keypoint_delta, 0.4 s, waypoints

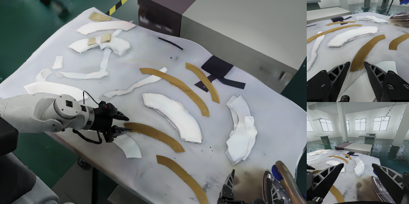R 234 711 221, 23 25 94, 97 2 -24, 82. L -93 918 479, 72 67 18, 25 0 -97, 40. Camera 945, 0 85 53, 100 0 0

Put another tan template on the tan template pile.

L497460548501499499502499499
